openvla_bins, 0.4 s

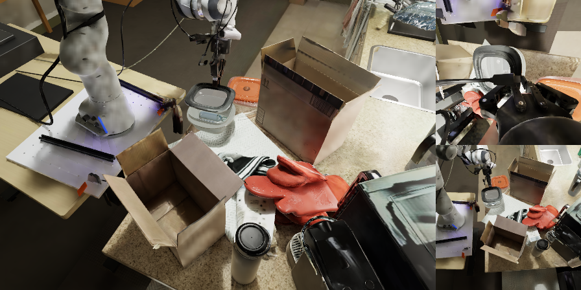R -7 -243 1108, -12 91 39, 28 -34 90, 23. Camera 845, 0 -64 -77

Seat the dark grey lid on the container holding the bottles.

130 137 137 137 134 128 1
